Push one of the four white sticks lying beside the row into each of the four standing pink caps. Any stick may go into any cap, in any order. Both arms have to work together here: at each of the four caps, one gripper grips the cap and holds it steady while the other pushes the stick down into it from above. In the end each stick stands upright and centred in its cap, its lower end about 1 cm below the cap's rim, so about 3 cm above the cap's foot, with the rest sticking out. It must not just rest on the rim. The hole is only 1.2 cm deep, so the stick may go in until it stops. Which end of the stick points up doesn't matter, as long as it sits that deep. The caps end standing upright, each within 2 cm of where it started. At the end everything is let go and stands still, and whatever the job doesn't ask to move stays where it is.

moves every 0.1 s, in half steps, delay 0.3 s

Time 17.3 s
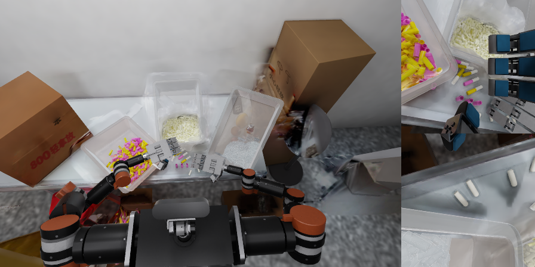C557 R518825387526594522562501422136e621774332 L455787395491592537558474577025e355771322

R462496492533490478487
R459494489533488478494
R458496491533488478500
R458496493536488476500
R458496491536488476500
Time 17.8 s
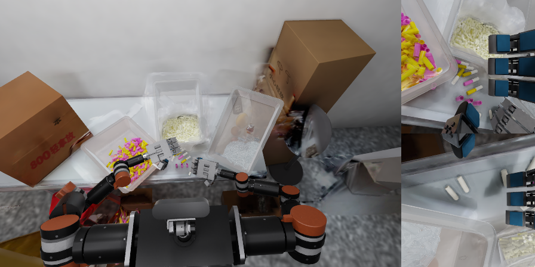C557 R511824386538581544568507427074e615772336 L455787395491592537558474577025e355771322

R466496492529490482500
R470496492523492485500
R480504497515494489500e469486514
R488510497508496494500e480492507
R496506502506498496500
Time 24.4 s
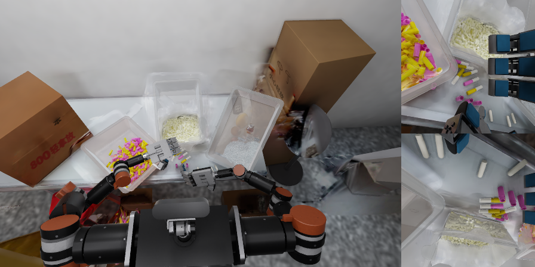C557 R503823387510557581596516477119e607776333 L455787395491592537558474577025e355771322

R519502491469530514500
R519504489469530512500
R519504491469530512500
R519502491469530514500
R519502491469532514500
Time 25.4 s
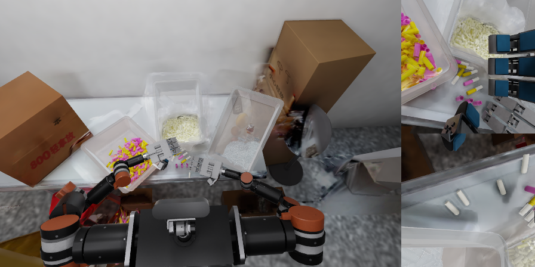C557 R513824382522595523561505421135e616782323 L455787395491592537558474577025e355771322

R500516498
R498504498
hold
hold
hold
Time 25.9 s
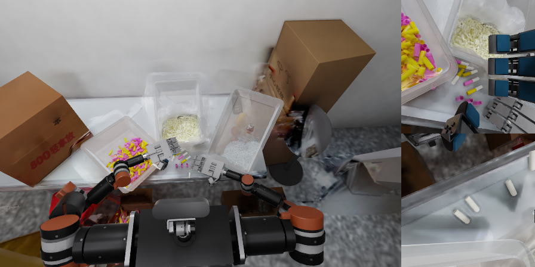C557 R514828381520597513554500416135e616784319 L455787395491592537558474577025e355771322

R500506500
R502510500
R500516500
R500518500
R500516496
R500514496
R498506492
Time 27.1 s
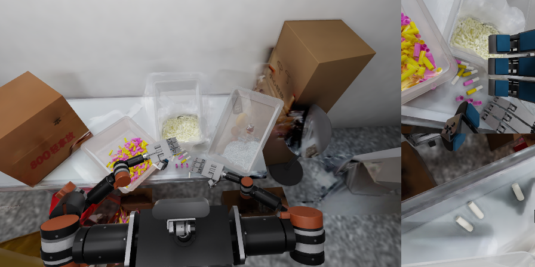C557 R514832379520597513554500416135e614787315 L455787395491592537558474577025e355771322

hold
hold
R500500498
R498500496
R498500496
R500500494
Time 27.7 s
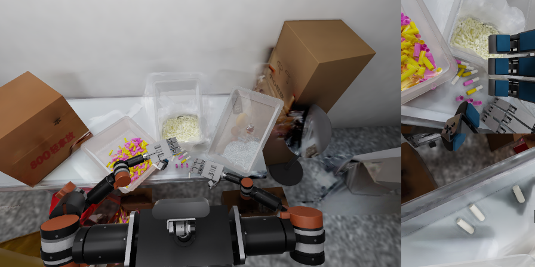C557 R514833379520597513554500416135e614788314 L455787395491592537558474577025e355771322

R500500496
R500500498
hold
hold
R500496502
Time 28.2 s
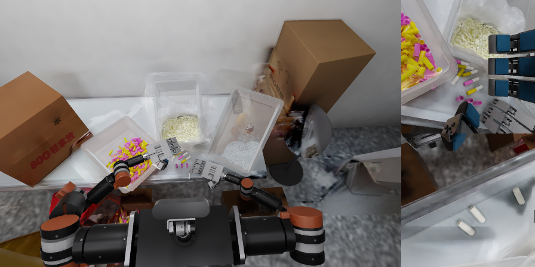C557 R514833378520597513554500416135e614787314 L455787395491592537558474577025e355771322

R500492506
R502484506
R502476504
R500476504
R500478502
R500488500
hold
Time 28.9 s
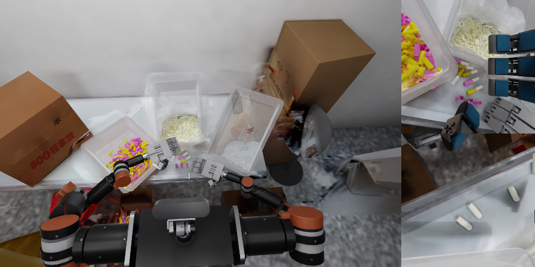C557 R514829378520597513554500416135e616785317 L455787395491592537558474577025e355771322

hold
hold
R488500499508492496460
R476500499514484493460
R462498498521476489460
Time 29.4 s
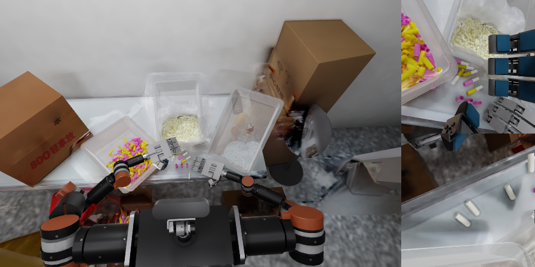C557 R514827379520597513554500416135e617784320 L455787395491592537558474577025e355771322

R454498499527468486460
R450498499527468484472
R450498499527468486477
R452502497527466486495
R452504495527468486505
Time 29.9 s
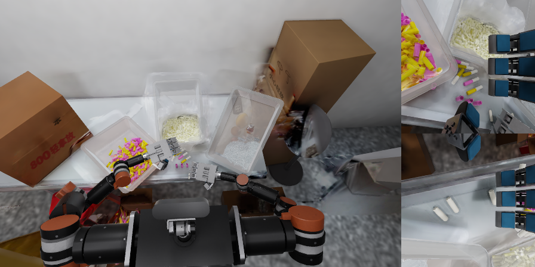C557 R506827378524590535571508430036e611782324 L455787395491592537558474577025e355771322

R456508495527468486500
R458514491527468486500
R458516491527468486500
R459516489527468486500
R461516490527468486500
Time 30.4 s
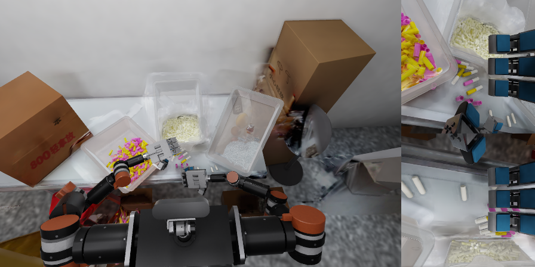C557 R492829377520572567592511461017e598778331 L455787395491592537558474577025e355771322

R460518492527468484500
R472520500523472487500
R486522507519478489500
R495520510512486493500
R497514510508488494500
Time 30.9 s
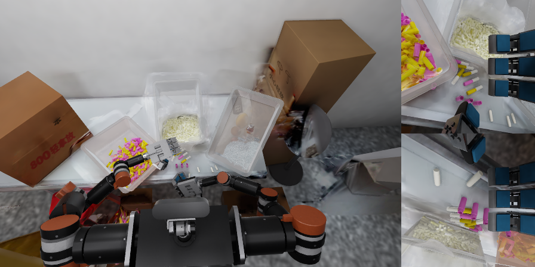C557 R483833375506552585599505490017e588775333 L455787395491592537558474577025e355771322

R500508504504494496500
hold
hold
hold
hold
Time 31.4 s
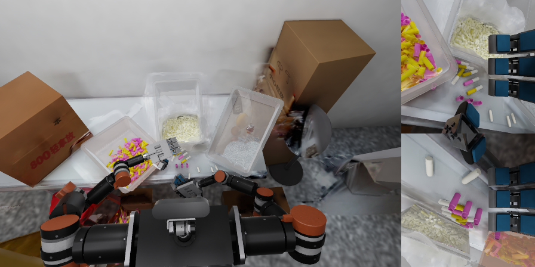C557 R482837377499544590600500501017e583774333 L455787395491592537558474577026e355771322

R498502504
R498506508
R497504512
R499502514
R499500512
R499500510
R500498506
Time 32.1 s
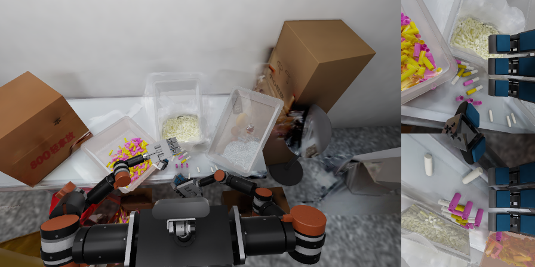C557 R482838379499544590600500501017e581774332 L455787395491592537558474577026e355771322

R500498504
hold
hold
hold
hold
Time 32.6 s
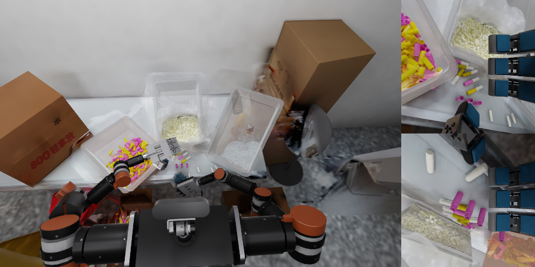C557 R482838381499544590600499501017e580773332 L455787395491592537558474577026e355771322

R498500502500500502494
R496500500500500502494
R496500498
R496500502
R496500504
hold
R500500502
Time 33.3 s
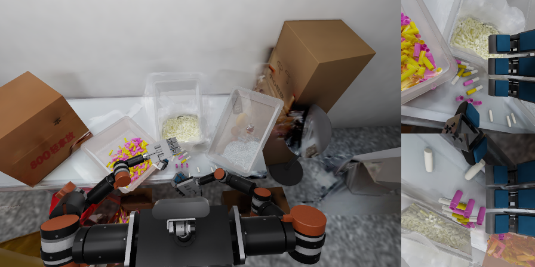C557 R481838381499544590600500501010e579773332 L455787395491592537558474577026e355771322

hold
R500500502
R500500504
hold
R500500502
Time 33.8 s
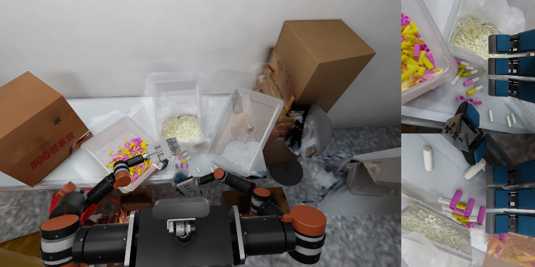C557 R481838382499544590600500501010e579773332 L455787395491592537558474577026e355771322

R500500504
hold
hold
hold
hold
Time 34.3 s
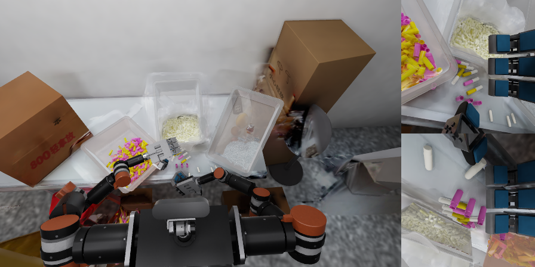C557 R481838382499544590600500501010e578773332 L455787395491592537558474577026e355771322

R500500500500500500494
R500500500500500500494
hold
R500500500500500498506
R500500500500500500505
hold
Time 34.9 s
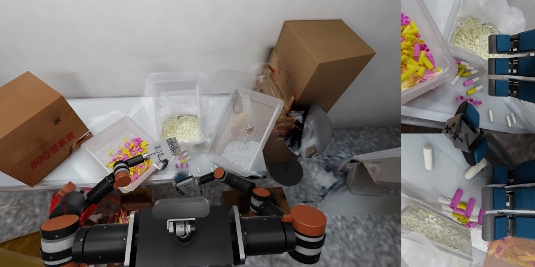C557 R481838382499544590600500501002e578773332 L455787395491592537558474577026e355771322

hold
R500500500500500498505
R500500500500500500505
R500500500500500500505
hold
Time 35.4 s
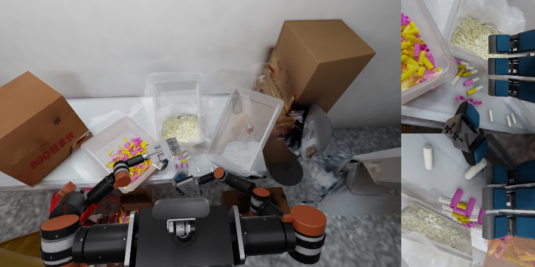C557 R481838382499544590600500501003e578773332 L455787395491592537558474577026e355771322

hold
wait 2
R500494498
R500488496
R501466490491508509500
R501446484481516517500 Le490488505
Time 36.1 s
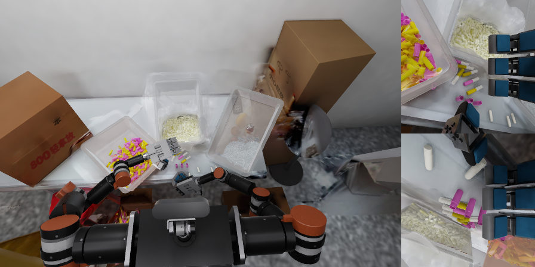C557 R481838382499544590600500501003e579773332 L455787395491592537558474577026e355771322

R513444489475522523500 Le488486507
R520446495472524526500
R534456502470526528500 L504524506500492502500
R546464509470526528500 L511550511502484502500
R549470511470526528500 L519576513502478504500
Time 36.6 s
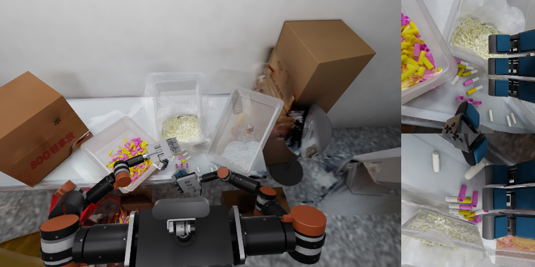C557 R482826379503557582598513487003e588775333 L455787395491592538558474577026e356771322

R549472511470526528500 L523590515500472506500
R549472511470526528500 L527594514500472504500
R547470511468526526500 L529594514500472504500
R547470511468526526500 L523580509500476502500
R547470511470526528500 L522564505502482502500
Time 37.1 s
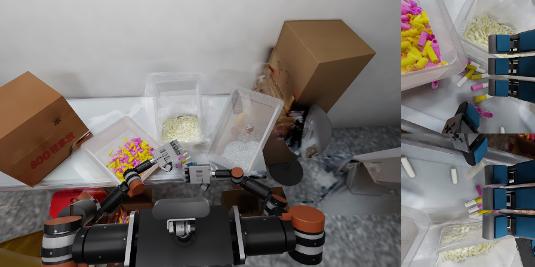C557 R495816382502580559584531455003e602783324 L459807400477591536540475588025e374784310

R547470511470526528500 L514544503502490502500
R547470511470526528500 L510528499500496498500
R547470511470526528500 L506510500
R548470509468526528500 L506496500e508500496
R548470509468526528500 L506492502e510500497
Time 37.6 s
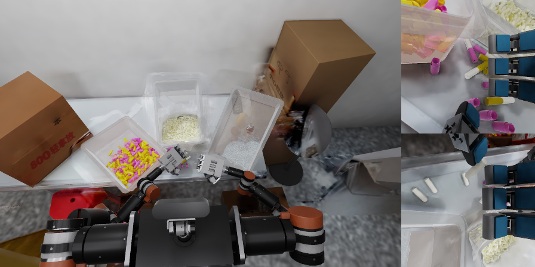C557 R506808385492593537563534430003e609789314 L461823402470590531527477593026e391788300

R547470511470526526500 L506492500
R547468511470526528500 L506492502
R548468509470526528500 L506494502
R540474508475522523500 L504496500
R532478506479518519500
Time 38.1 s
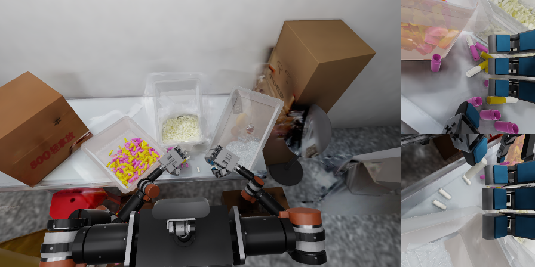C557 R519799388473595514535523409003e612793301 L462824402470590531526477594026e392788299

R522484503485512515500
R516490503491508511500
R508494502496504506500
hold
hold
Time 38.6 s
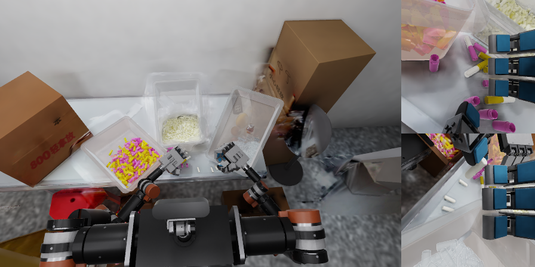C557 R528794389457590501516509402003e611795293 L462824402470590532527476593026e392788299

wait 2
L498506500
L498514498
L498520498
L500522500
L500518504
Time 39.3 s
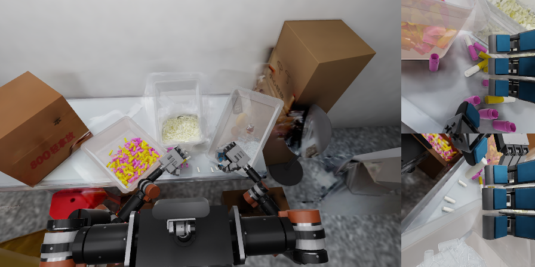C557 R528793390455590500515508401003e610795292 L462824402471590532527476593026e391788299

L502516506
L502510508
L502506508
L502504506
L500502504
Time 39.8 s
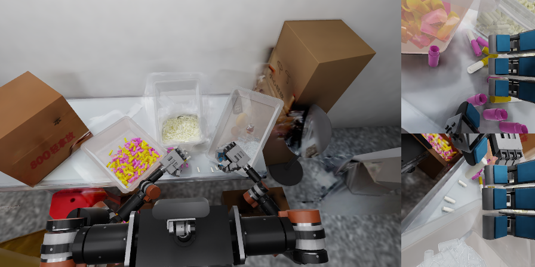C557 R528793390455590500515508401003e610795292 L462829402471590532527476593026e389788302

hold
hold
hold
hold
L500500500500500500484
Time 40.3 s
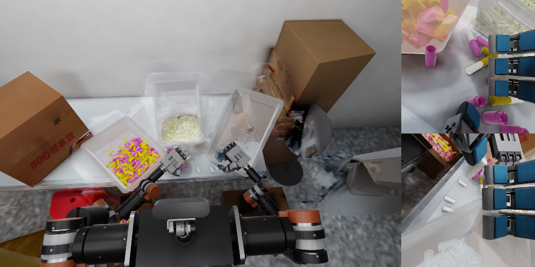C557 R528793390455590500515508401003e610795292 L463830403471590532527476593026e388787304

L500500500500500500484
hold
hold
hold
hold
hold
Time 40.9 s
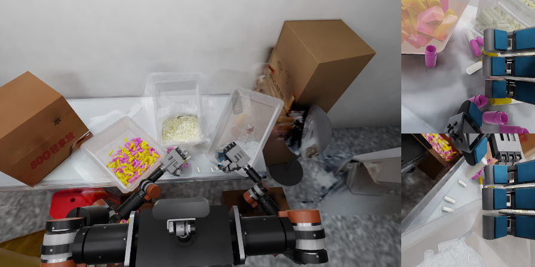C557 R528793390455590500515508401003e610795292 L463830403470590532527476593011e389787304

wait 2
L500494500
L500490500
L506470496498502502500
L510452495496506504500
L529472484487520509500
L546498471479534515500
L558502475483542513500
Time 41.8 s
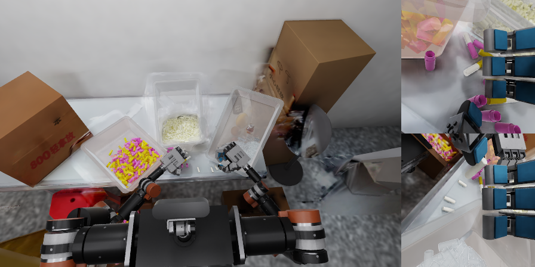C557 R528793390455590500515508401003e610795292 L463825403470590531529477593011e391786304

L563502480490544507500
L564502496506538492500
L568500510519532477500e534466530
L554508509516522475500
L550506507512516475500e558478510
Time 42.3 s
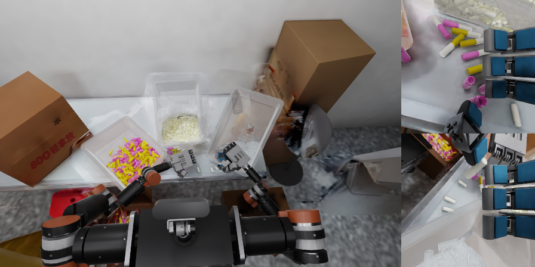C557 R528793390455590500515508401003e610795292 L478825396472591531560491580012e389776320

L530506502505506484500
L510504499
L500506498
hold
hold
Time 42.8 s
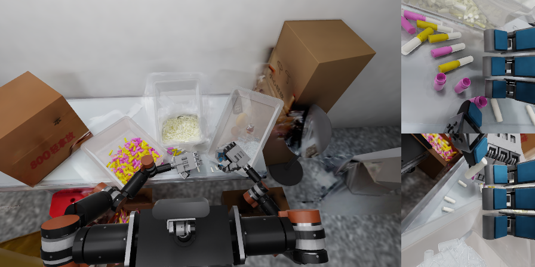C557 R528793390455590500515508401003e610795292 L486828398489590543568476569012e398769324

hold
L500504500498502500500
L500508502
L502504504
L502506500498498500500
L500504500
L500504500
